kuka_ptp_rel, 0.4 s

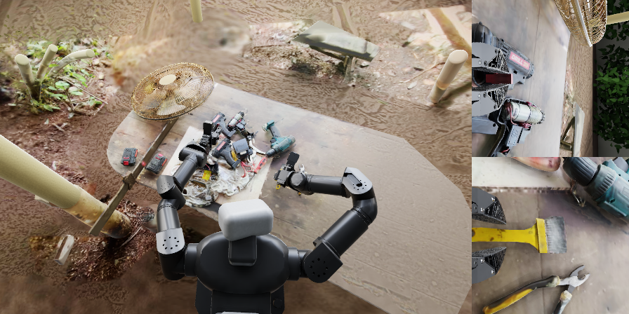R joints -109 -48 133 -117 -158 -14 -54, 472 -212 26, 33 -8 -94, -40 -91 -6, 33. L joints -64 21 -67 -44 67 12 9, 795 161 66, 88 -20 -42, -22 -97 1, 14. Camera -103 11 1341, 48 2 -88, 3 -100 -1

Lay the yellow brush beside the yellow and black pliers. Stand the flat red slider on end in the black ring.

R: PTP_REL {A1 1.77, A2 0.97, A3 0.38, A4 1.11, A5 0.69, A6 -0.98, A7 1.23}
R: GRIP(18.9)
L: PTP_REL {A1 0.38, A2 -3.16, A3 -0.44, A4 6.56, A5 -1.08, A6 -3.04, A7 -2.92}
L: GRIP(8.6)
